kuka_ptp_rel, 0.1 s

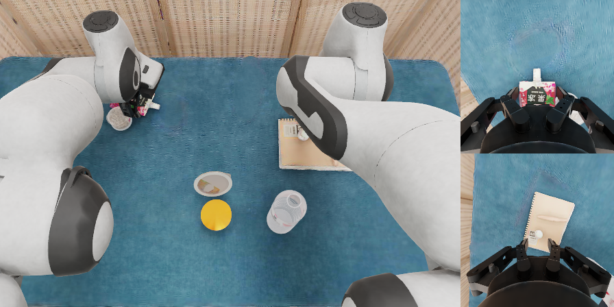R joints 12 33 -5 -96 3 128 28, 674 -169 124, -1 0 -100, -93 -37 1, 47. L joints -3 49 9 -86 -10 136 66, 717 302 18, 4 0 -100, -98 19 -4, 85. Camera 256 -5 858, 37 4 -93, 12 -99 0

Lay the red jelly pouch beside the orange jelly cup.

R: GRIP(47.0)
L: PTP_REL {A1 0.06, A2 -0.05, A3 -0.05, A4 -0.18, A5 -0.13, A6 0.51, A7 0.14}
L: GRIP(81.0)
